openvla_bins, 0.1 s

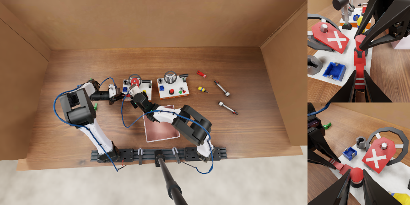R -127 -54 879, -52 -50 69, 79 -58 18, 23. L -191 -42 899, 87 -2 50, 19 93 -30, 13. Camera 899, 0 -31 -95

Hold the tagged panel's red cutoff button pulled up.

128 128 128 128 128 128 0 131 127 128 128 128 128 0
